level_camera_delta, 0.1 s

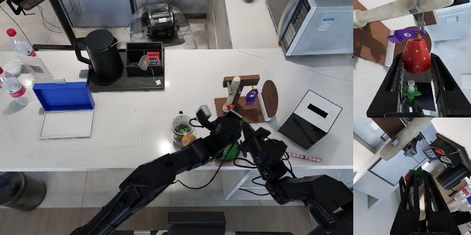R 229 743 378, -19 26 95, -59 74 -32, 7. L 187 727 425, 42 29 86, 38 -92 13, 29. Camera 918, 0 88 48, 100 0 0

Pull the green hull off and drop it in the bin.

R515503514494501486497 L511489507500515493497
